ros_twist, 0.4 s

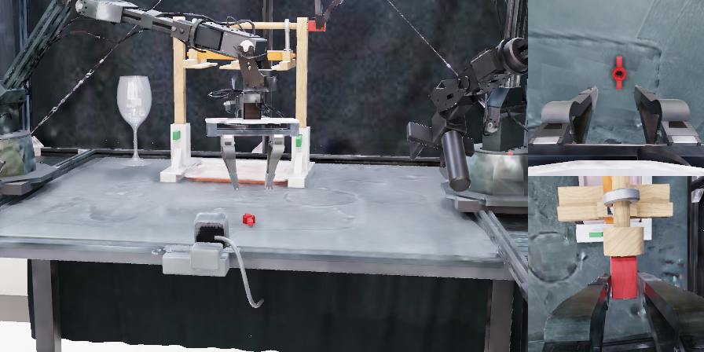R 212 -129 325, 5 34 -94, 100 -4 4, 19. L -154 -42 65, -1 1 -100, -25 97 1, 44. Camera -1398 -212 321, 97 12 -19, 12 -99 1

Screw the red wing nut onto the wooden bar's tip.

right_twist: {linear: {x: 0.000, y: 0.000, z: 0.000}, angular: {x: 0.00, y: 0.00, z: 0.00}}
right_gripper: {position: 0.000}
left_twist: {linear: {x: -0.001, y: -0.001, z: -0.012}, angular: {x: 0.01, y: -0.01, z: 0.00}}
left_gripper: {position: 0.045}
